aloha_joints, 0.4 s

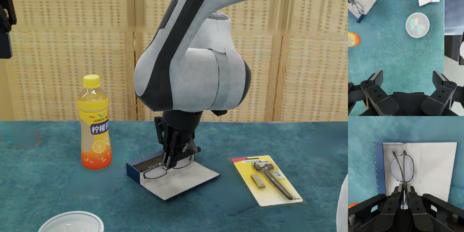R joints 8 33 16 -121 -2 168 22, 574 29 41, 19 22 -96, -67 -68 -29, 6. L joints -1 -40 1 -153 1 113 46, 335 252 312, 1 0 -100, -100 2 -1, 85. Camera -167 -60 459, 91 10 -39, 11 -99 0
[-0.014, -0.704, 0.016, -2.662, 0.010, 1.967, 0.801, 1.00, 0.143, 0.576, 0.279, -2.108, -0.037, 2.929, 0.382, 0.07]

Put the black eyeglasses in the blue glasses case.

[-0.014, -0.704, 0.016, -2.662, 0.010, 1.967, 0.801, 1.00, 0.202, 0.619, 0.233, -2.050, -0.056, 2.941, 0.410, 0.00]
